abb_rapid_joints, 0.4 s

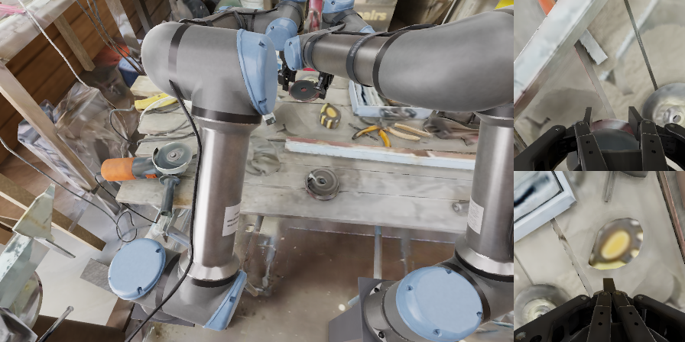R joints -64 -121 -86 -63 90 141, 659 -100 86, -1 0 -100, -90 43 0, 0. L joints -100 -132 -69 -69 91 -76, 716 19 83, 1 0 -100, 91 -42 0, 47. Camera -111 -4 765, 54 11 -83, 12 -99 -6
T_ROB_R: MoveAbsJ [-63.7,-121.5,-85.6,-63.3,89.9,140.9], vmax, fine, tool0;
T_ROB_R: g_MoveTo 0.1;
T_ROB_L: MoveAbsJ [-99.9,-131.7,-69.2,-69.2,90.6,-75.9], vmax, fine, tool0;
T_ROB_L: g_MoveTo 46.7;

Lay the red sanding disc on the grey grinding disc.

T_ROB_R: MoveAbsJ [-62.2,-114.8,-95.9,-59.0,90.1,142.3], vmax, fine, tool0;
T_ROB_L: MoveAbsJ [-101.8,-125.5,-79.6,-65.0,90.3,-77.6], vmax, fine, tool0;
T_ROB_L: g_MoveTo 46.4;
